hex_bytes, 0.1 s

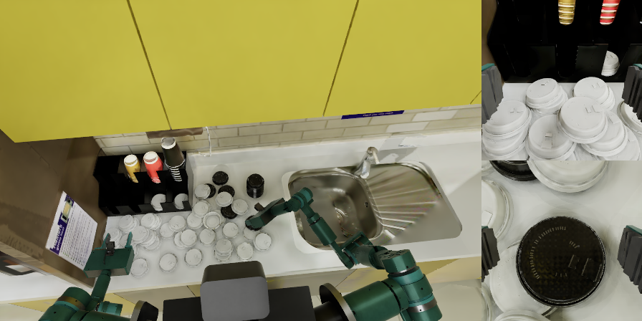R 35 1243 538, -47 86 21, 71 22 67, 80. L -514 1132 412, -6 35 93, 100 0 6, 80. Camera 1300, -2 82 57, 100 2 0

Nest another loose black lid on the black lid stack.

7F080182B800800800000800800800800800800000
